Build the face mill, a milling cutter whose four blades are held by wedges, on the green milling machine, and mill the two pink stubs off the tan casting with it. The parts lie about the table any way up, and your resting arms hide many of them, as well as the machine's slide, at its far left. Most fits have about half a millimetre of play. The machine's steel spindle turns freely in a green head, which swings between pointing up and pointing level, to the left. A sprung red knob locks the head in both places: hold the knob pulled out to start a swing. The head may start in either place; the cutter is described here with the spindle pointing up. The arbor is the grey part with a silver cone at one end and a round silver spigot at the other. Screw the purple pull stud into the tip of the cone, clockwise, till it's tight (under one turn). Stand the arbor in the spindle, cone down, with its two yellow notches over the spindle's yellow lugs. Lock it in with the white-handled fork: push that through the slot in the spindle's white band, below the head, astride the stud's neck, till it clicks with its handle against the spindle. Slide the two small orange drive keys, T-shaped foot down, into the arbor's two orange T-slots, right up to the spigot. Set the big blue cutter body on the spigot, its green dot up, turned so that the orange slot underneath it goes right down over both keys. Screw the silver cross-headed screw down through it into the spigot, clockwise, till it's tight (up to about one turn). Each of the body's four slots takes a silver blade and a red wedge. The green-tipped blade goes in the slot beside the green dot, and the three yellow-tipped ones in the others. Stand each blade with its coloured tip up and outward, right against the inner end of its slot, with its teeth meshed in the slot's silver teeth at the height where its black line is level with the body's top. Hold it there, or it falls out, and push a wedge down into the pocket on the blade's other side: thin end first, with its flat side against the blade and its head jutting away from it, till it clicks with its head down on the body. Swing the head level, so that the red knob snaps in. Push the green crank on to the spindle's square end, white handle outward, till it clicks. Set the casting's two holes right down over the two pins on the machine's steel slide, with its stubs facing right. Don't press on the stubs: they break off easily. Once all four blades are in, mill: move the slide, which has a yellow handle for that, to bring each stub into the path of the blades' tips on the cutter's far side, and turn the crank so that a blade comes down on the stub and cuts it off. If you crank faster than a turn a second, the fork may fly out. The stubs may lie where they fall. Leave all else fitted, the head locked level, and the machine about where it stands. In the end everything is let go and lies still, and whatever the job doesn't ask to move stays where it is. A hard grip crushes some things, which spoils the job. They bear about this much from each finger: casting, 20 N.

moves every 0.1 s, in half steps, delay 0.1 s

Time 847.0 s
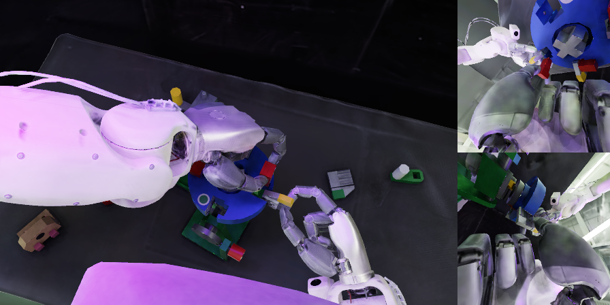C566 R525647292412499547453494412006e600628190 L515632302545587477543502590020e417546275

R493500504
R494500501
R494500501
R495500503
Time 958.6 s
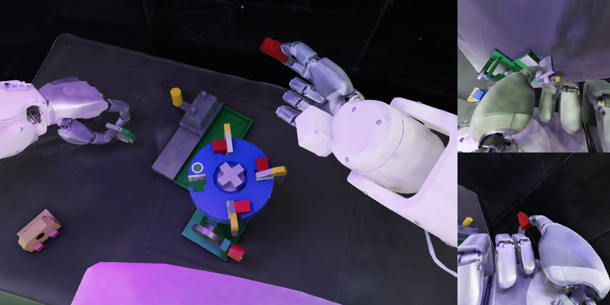C566 R523611339432489572497402482019e591558238 L445668337531595494541493591007e388578267

R527504500508504498490 L506496490498498492496
R526504498508504498490e518516490 L506494490498496490496
R529506500507506496490e518518490 L504494491498496490496
R529506500507506496490 L504496489498498492496
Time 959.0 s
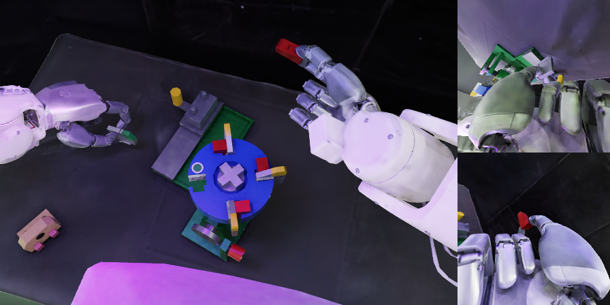C566 R529612339434486574494403476019e593561236 L446667335537592493538491592007e387579265

R526504498508504498490 L506496490498498492496
R527504500508504498490 L506494490498498492496
R516504500 L505496493
R516504498503502497490 L503496495499498494496
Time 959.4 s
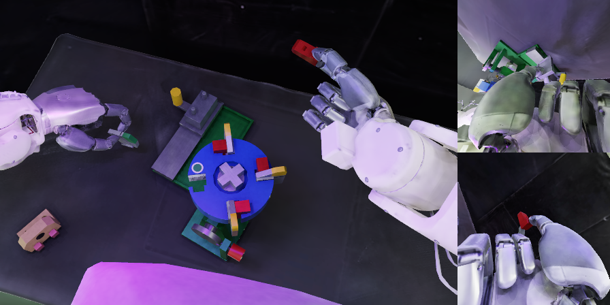C566 R535612339436483575491405471019e596562235 L447666333542590493536491593007e385579263

R524504497505504497490 L505496493498496492496
R528504496507504496490 L506496490498498492496
R527504494507504496490 L506494490498498490496
R527504494507504496490 L506494490498498490496
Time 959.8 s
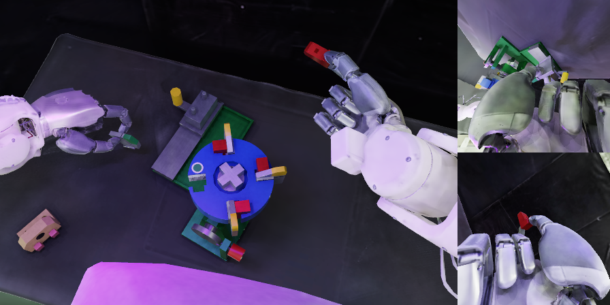C566 R540613338438482576488406467019e597563233 L448665332547588492533490594007e384580262

R528504496507504496490 L504496491498496492496
R528504496507504494490 L506496490500496492496
R526504496507504494490e515518486 L504496491500498492496
R525504494507504494490e517520486 L504494491498498490496
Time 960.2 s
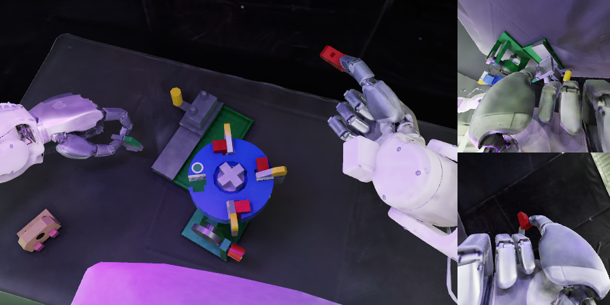C566 R545614337439480577483409463019e600565231 L449664330553584493530489595007e383580261

R527506492505504495490 L506494490498496490496
R527504492507504494490 L506494488498496490496
R527504492507504494490 L506494490498498490496
R525504490506504492490 L506494490498498492496
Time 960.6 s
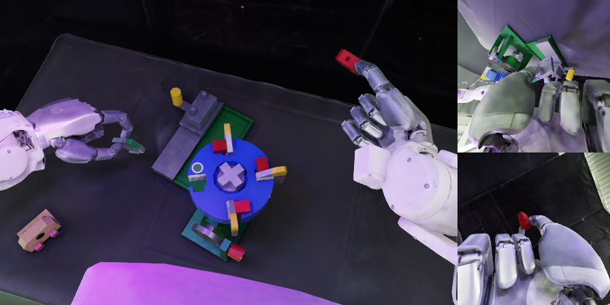C566 R550615336441478578479411459019e602567228 L450663328559581493527488596007e382581259

R525504490506504492490 L506494488498496492496
R527504492507504494490e518524480 L504494491498496490496
R521502493505504495490e516526482 L503496493498498492496
R521506491503504495490 L506496490498498492496
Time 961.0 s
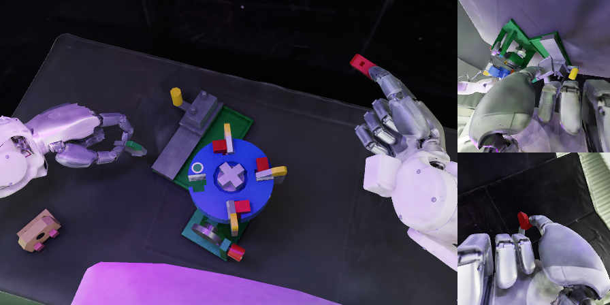C566 R556616334442477578473415455019e605570225 L451662326565576493524488596007e381582258

R522502489506502492490 L508494490498498490496
R526504488506502490490 L506494488498498490496
R524504488506504490490 L506494488500496490496
R524502488506504490490e515524476 L506494488500496490496
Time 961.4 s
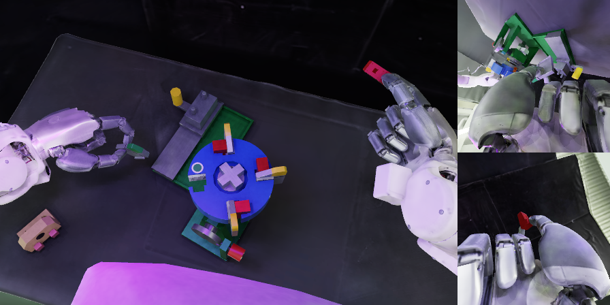C566 R561617332442478579467419452019e607572221 L453661324570571494521488597007e380582257

R526502488506502490490e516528472 L506494488498496490496
R524506488505504493490 L506494490498498492496
R520504487505504493490 L506494490498498490496
R521504485506502490490 L508494488497496488496
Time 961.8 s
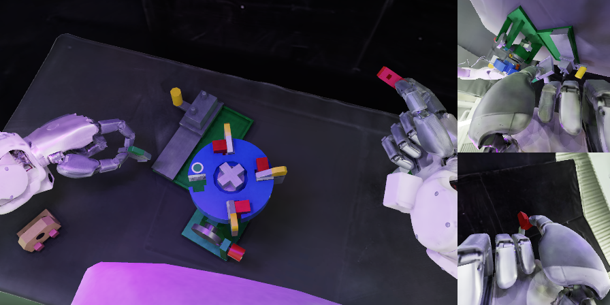C566 R566617329443478579460423450019e609575217 L454660321575566495517488598007e379583255

R523504485508502488490e512522473 L507494486497496488496
R523504485508502488490e512526471 L507492486497496488496e493512487
R525506482506502488490 L507492486497496488496e493512487
R519502485504502491490 L505498487498496490496
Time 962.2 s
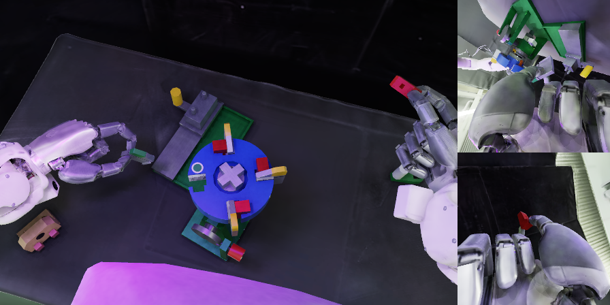C566 R571618326442479579453430446019e611578212 L456658319581559496513489599007e378584254

R519504485506502488490 L507492486499496488496
R518504482507500484490 L509490484497496484496
R518504480507500484490e509520465 L511492483497494484496
R518502480507500484490e508524463 L511492483497494484496
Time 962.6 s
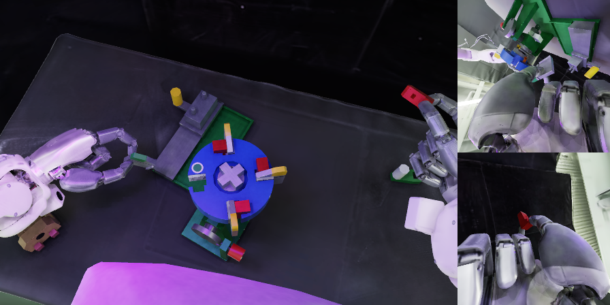C566 R575619322440481578446438443019e612579208 L457657316586550498508490599007e378585253

R515506484502500489490 L506494488498498490496
R511502483503498487490 L507492486497496488496
R511502477506496480490 L512488481496494482496
R513504475506498480490 L511488477496494480496
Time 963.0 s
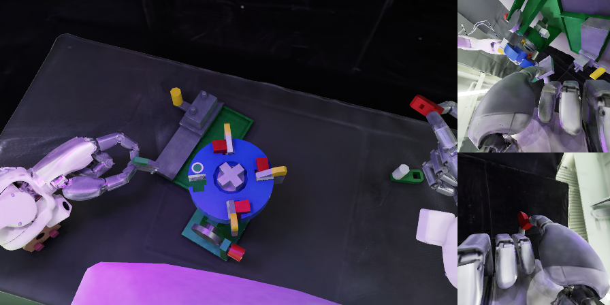C566 R577619318437486576440447440019e614582202 L459655313591541500503492600007e377587252

R510502481505498485490e504514470 L510492481499494486496e496514491
R506502480504496483490e504516470 L511492483499494486496e495518487
R507506476504496481490 L509492477494494481496
R505504476504496481490 L511490477494494481496
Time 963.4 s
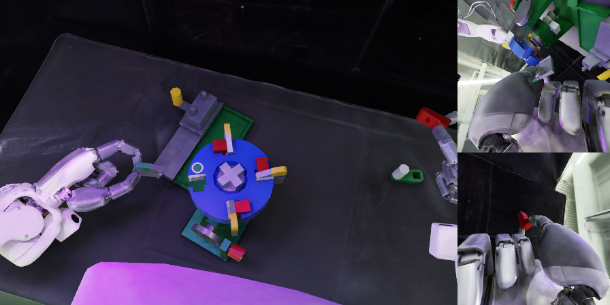C566 R579620313433492574435458437019e614584196 L462652309596529504498494600007e377590250

R504502483503496485490 L505500478495494487496
R500502484503496487490 L506498480497496488496
R496504482503494485490 L510498479497496486496
R497506484503494485490 L510498479495496487496
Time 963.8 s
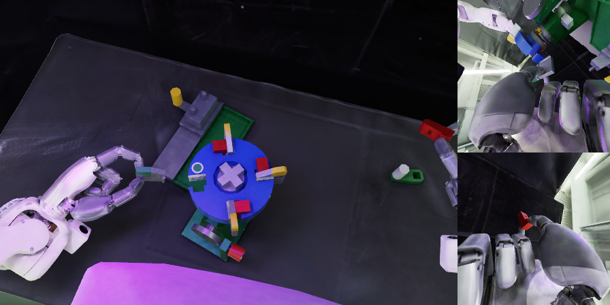C566 R579620309430499571433468433019e615585191 L464650305598518508493496600007e375596244

R495504485502494489490 L508498480495496487496
R495504487502494489490 L509496484497496488496
R498502492501498494490 L506502488497498495496
R497502495501498496490 L507500494499498496496
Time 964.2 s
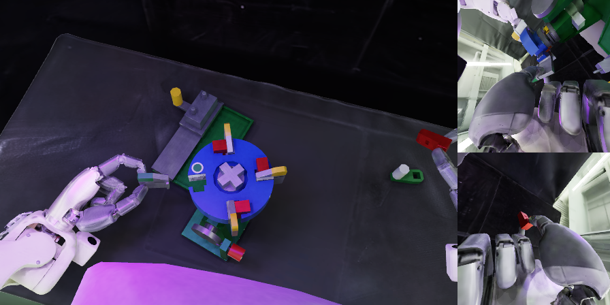C566 R578621306427504568433475430019e614586188 L465649302599509510490500599007e374602239

R494504493501496494490 L511496495499498494496
R494504493501496496490 L511496495
R495502495501496496490 L509498496499498496496
R493502495 L509498496e502522483
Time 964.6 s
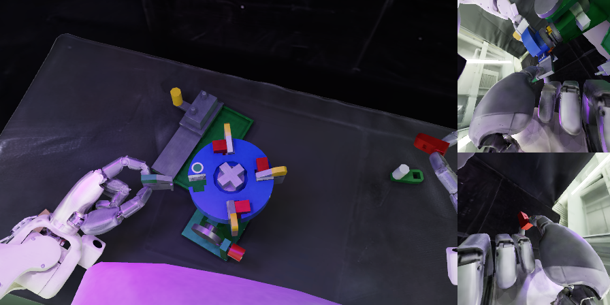C566 R577622305426506566434478428019e614586188 L467649301599506512488501599007e375603238

R495502495499498496490 L509498496499500496496e501522479
R497502497499498496490 L506502492
R497502497500498498490 L505498497499498496496
R495504497501496496490 L505498497
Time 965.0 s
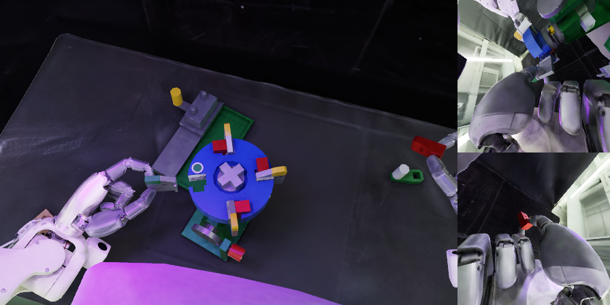C566 R576622304425508565435479427019e614586187 L469648301599504512488502599007e375607236

R495502497 L507498496501500496496
R495502495500498498490 L507498496e504520483
R497502495499498496490 L507498496500500498496e503520479
R497502497 L507502494497498497496
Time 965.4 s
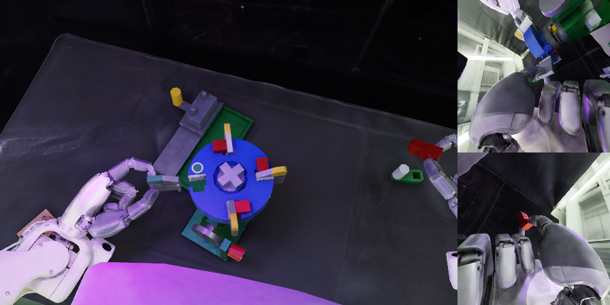C566 R575623303424509564436481426019e614586186 L470648300599502513487502599007e376609234

R495502497502498498490 L507500496
R495502497501496496490 L506498499
R497502497 L505498497500498498496
R497502497 L505498497e505520478
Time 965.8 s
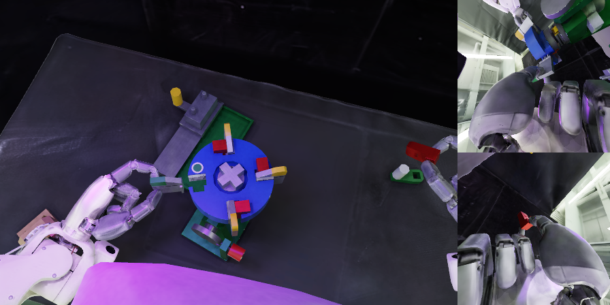C566 R574623302423511562437483424019e614586186 L472648300599500514486503599007e376611232

Le504518481
L500504498
hold
hold
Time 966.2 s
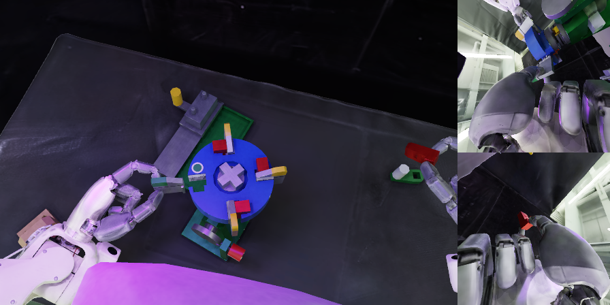C566 R574623302422512562437483424019e614587186 L472648299599500514486504599007e377613230

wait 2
R491504496501494494490
R479508490499490488490
R477508489499488488490
R477508489500488490490 Le504514483
R481506490500490490490 Le505516478
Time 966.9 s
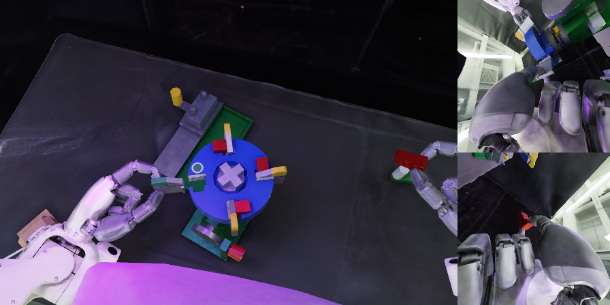C566 R570625300419518556441488420019e614587185 L472648299599500514486503599007e377613230

R478504493500490492490
R476504493501490494490
R472504494498490492490
R472504494498490492490
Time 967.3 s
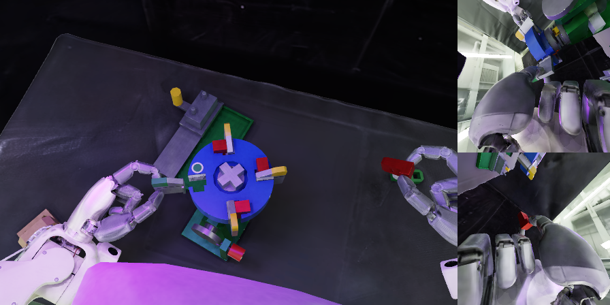C566 R565626298417523550447492416019e614586186 L472648299599500514486504599007e377615228

R474504494500490492490 Le507518478
R472504494500490492490 Le507520476
R483502498499494496490
R484500502500494500490
